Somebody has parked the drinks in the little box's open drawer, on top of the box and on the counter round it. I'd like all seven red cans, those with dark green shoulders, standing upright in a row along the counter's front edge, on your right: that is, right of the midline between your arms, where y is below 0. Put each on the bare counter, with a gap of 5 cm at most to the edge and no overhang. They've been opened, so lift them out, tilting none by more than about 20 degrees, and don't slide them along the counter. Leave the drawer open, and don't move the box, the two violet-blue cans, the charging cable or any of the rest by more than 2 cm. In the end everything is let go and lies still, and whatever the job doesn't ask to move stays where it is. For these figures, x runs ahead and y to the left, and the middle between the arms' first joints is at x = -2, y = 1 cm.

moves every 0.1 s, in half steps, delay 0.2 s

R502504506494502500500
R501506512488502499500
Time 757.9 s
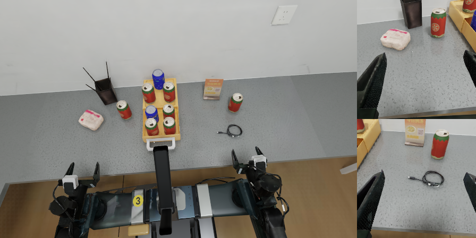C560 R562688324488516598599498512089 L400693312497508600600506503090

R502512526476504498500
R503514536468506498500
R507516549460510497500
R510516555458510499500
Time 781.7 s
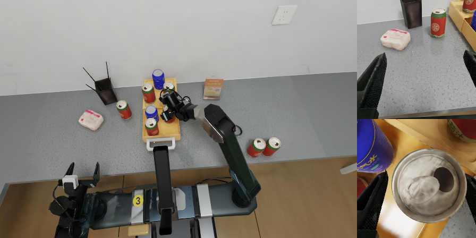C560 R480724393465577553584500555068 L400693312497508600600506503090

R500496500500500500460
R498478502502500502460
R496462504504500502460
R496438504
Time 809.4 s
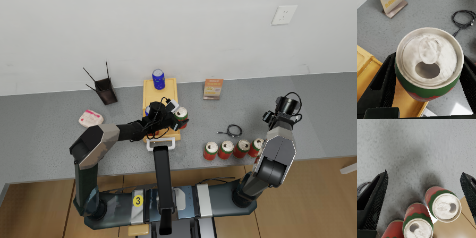C560 R607696361540577550579499438081 L503697363572547552558500419064

L564584390498532500490
L555582408500528500490
L543576427502520498490
L527558460502512494490
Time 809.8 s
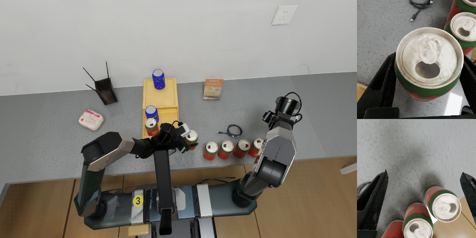C560 R607696361540577550579499438081 L514714343580548535541500409064

L516544479502506494490
L508520495503502492490
L506504498505502492490
L504500498
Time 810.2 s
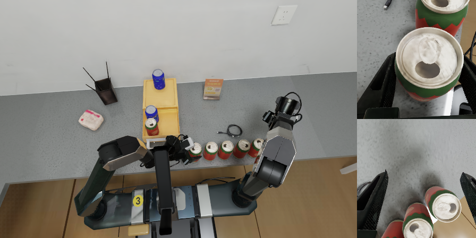C560 R607696361540577550579499438081 L518724338583545532536500407064

L502498498
L502498498
L502496498
L502496496
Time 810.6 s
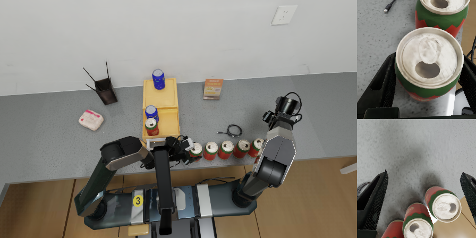C560 R607696361540577550579499438081 L518724338584544532536500407064

L502496496
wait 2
L502498500500500498518
L500496500500500498518
L490474499500500498515
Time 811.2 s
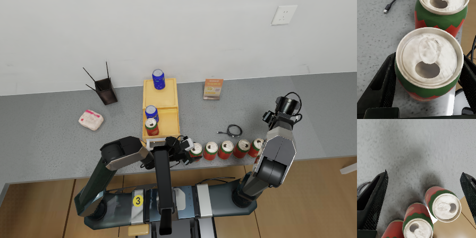C560 R607696361540577550579499438081 L518724338584543532535500406066

L480456497502498496500
L459422491505498492500
L439406486503498492500
L417408490500494498500
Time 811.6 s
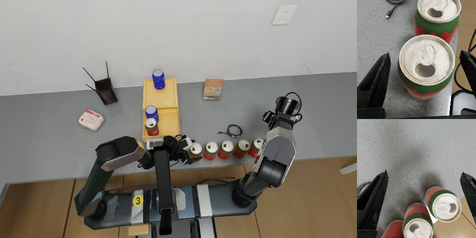C560 R607696361540577550579499438081 L515716337586540532535501406081

L404422495500490504500
L384444518497482510508
L371456537495474512508
L360476556491466517500
